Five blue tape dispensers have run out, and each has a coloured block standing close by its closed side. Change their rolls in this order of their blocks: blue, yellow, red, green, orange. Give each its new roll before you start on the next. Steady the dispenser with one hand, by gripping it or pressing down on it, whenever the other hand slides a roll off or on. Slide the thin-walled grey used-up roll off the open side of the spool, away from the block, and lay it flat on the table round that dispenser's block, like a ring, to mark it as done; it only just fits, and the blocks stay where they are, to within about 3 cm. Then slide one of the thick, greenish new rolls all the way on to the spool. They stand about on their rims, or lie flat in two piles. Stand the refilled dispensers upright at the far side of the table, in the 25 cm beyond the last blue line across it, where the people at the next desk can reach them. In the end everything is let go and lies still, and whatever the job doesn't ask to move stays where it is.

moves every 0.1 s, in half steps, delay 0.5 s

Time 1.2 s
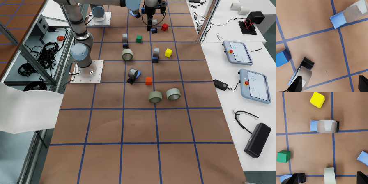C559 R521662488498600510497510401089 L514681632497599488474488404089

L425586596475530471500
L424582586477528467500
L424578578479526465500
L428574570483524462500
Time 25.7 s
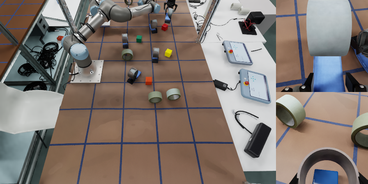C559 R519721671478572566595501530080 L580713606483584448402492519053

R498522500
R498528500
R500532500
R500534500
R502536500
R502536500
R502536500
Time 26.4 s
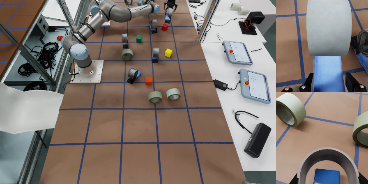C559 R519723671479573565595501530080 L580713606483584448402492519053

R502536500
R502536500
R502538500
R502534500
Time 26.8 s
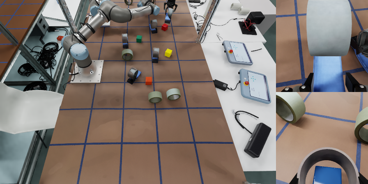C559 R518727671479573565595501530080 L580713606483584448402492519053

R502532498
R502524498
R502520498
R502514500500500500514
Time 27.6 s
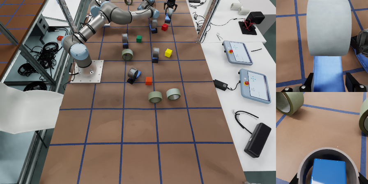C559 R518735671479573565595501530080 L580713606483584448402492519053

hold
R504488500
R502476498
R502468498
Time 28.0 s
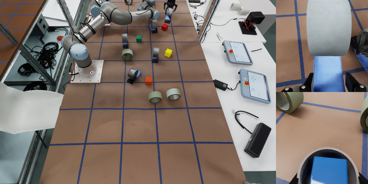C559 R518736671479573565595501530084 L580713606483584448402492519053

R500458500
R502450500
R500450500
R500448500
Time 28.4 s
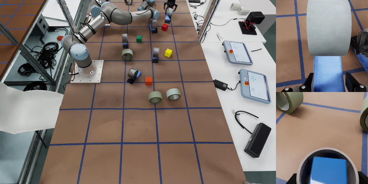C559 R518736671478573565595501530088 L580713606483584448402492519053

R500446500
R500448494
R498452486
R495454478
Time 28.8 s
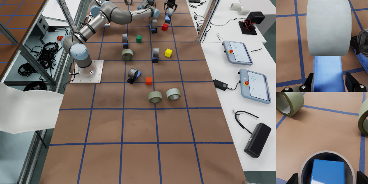C559 R519733671478573565595501530088 L580713606483584448402492519053

R493458472
R493458470
R493458470
R493458470
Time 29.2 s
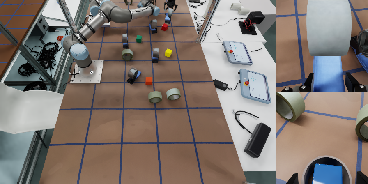C559 R519727671478573565595501530088 L580713606483584448402492519053

R493458470
R495466476
R498474484
R498482490
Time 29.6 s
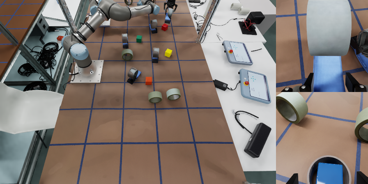C559 R518723668478573565595501530088 L580713606483584448402492519053

R500488496
R500490498
R500492498
R500494500
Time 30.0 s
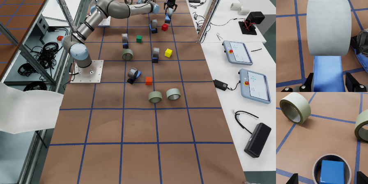C559 R517719665478573565595501530088 L580713606483584448402492519053

R500496500
hold
hold
hold
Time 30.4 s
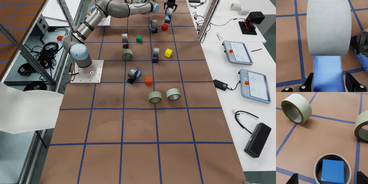C559 R517718664478573565595501530088 L580713606483584448402492519053

hold
hold
R502500496
R510496486498498496500
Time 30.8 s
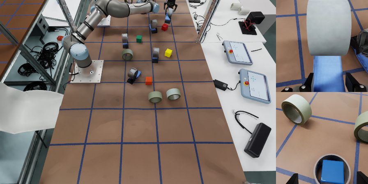C559 R517717664479573565595501530088 L580713606483584448402492519053

R521492469498496492500
R535484447496494486500
R548478423495490480500
R559470396493488476500
R569464370491484470500
R574460346489482466500
R575456322487478464500
R571454298485476460500
R564452276481472458500
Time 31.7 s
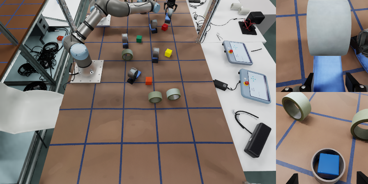C559 R521715658481575564594496533088 L580713606483584448402492519053

R553454256479468459500
R539454239475464459500
R525468295481472468500
R510470284479468471500
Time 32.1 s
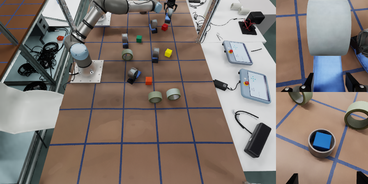C559 R529710641487579560591485540088 L580713606483584448402492519053

R494474272477466471500
R479474246473460471500
R478480295477468477500
R462484283475464479500
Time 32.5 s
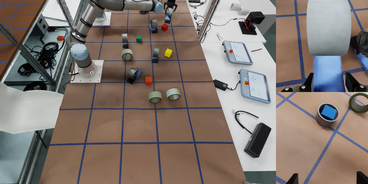C559 R537704614494585552581474552088 L580713606483584448402492519053

R446490273473460479500
R425494252469456479500
R435498302476464485500
R418502296476460487500
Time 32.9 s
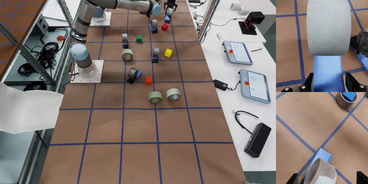C559 R537701587499590543569470565088 L580713606483584448402492519053

R404508296474458489500
R384514283472454491500
R368520277470450493500
R391518329478462495500
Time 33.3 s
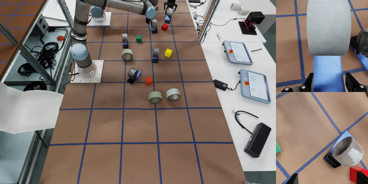C559 R532699560501594533555472578088 L580713606483584448402492519053

R386524337478462499500
R380528347480462501500
R370534347478460503500
R364538350478458503500
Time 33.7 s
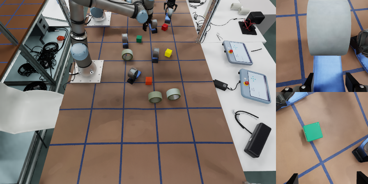C559 R519699532501598522537479591088 L580713606483584448402492519053

R364540362480458505500
R371540377482462504500
R383536397484466506500
R400534415488472506500
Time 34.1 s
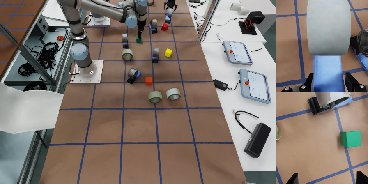C559 R507702514500599514523486596088 L580713606483584448402492519053

R418528434490478506500
R441522454492484504500
R461514471496490504500
R478508483498494502500
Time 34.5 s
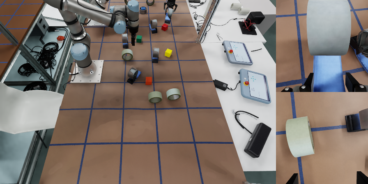C559 R491706498497600505507495600088 L580713606483584448402492519053

R488504490
R494502494
R496502496
R496502498
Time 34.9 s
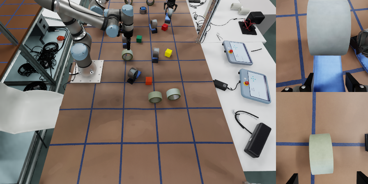C559 R481709489495600501497499600088 L580713606483584448402492519053

hold
hold
hold
hold
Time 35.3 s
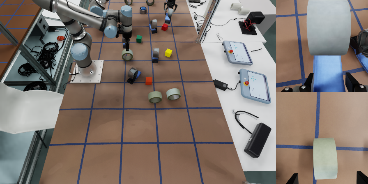C559 R479710488494600500495500600088 L580713606483584448402492519053

hold
R500510500
R500520500500498500500
R500530502
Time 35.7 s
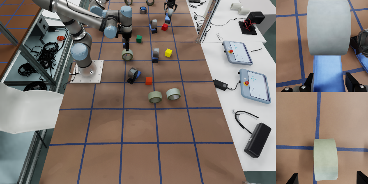C559 R479710487494600500495500600088 L580713606483584448402492519053

R500538502
R498538502
R498536502
R498534500
R498532500
R500528500
R500526500
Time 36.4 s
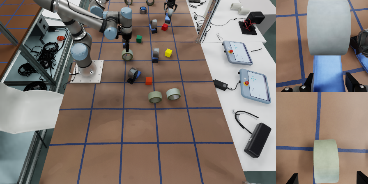C559 R479713487494600500494500600088 L580713606483584448402492519053

R500520500
R500516500
R500512500500498500460
R500508500500498500460
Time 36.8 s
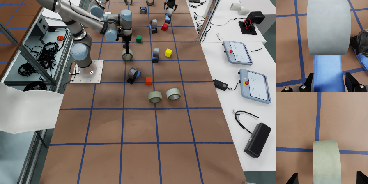C559 R478717487494600500494500600088 L580713606483584448402492519053

R502506500500498500460
R502506500
R502504500500500500460
R502504500500500500460
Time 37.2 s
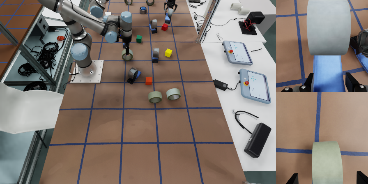C559 R478720487494600500494500600088 L580713606483584448402492519053

R500502500500500500460
R500502500500500500460
R498492500500500500460
R498482500500500500460
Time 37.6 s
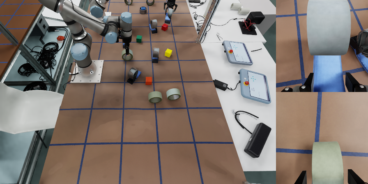C559 R478721487494600500493500600059 L580713606483584448402492519053

R498472500
R500464502
R502460502
R502458502
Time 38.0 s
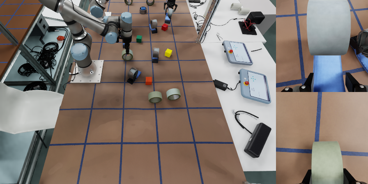C559 R478721487494600500493500600049 L580713606483584448402492519053

R502468502
R502476500
R502486500
R502490500
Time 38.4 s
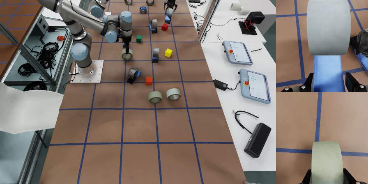C559 R478718487494600500493500600049 L580713606483584448402492519053

R502494500
R502496500
hold
hold
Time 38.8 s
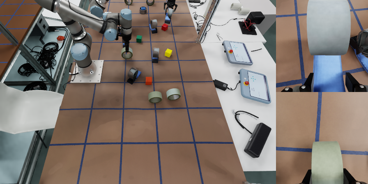C559 R478715487494600500493500600049 L580713606483584448402492519053

hold
hold
hold
R508498506500498500490
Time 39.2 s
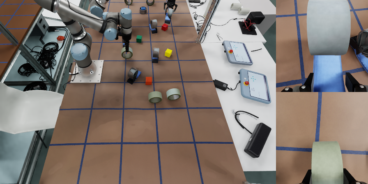C559 R478714487494600500493500600049 L580713606483584448402492519053

R530488517504492498490
R563474538508482496490
R604458567514470492490
R647444598520458487490
R684432631524446483490
R712424664527436479490
R670440635524448483490
R680438659526442481460
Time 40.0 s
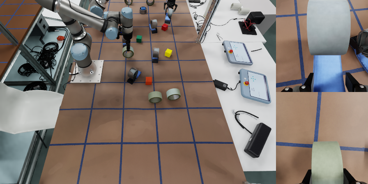C559 R482712489495600501490499599049 L580713606483584448402492519053

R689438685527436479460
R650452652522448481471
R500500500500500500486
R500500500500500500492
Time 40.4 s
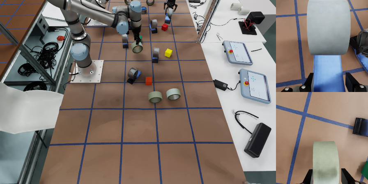C559 R502705503500600509470491595045 L580713606483584448402492519053

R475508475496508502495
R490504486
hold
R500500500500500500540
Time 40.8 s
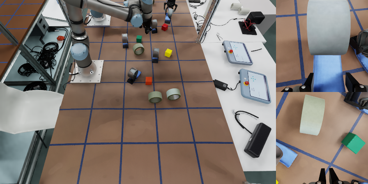C559 R523697521505598520448485584007 L580713606483584448402492519053

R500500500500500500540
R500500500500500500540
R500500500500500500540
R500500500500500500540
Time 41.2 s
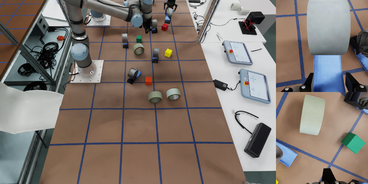C559 R521698520505598519450486585000 L580713606483584448402492519053

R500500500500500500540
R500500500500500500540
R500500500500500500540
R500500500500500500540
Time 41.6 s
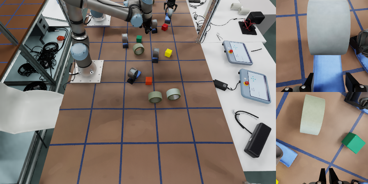C559 R521698520505598519450486585023 L580713606483584448402492519053

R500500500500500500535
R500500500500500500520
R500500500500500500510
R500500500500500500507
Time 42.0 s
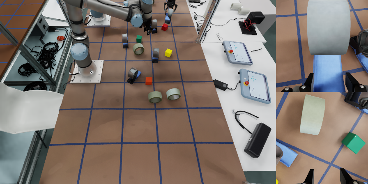C559 R521698520505598519450486585049 L580713606483584448402492519053

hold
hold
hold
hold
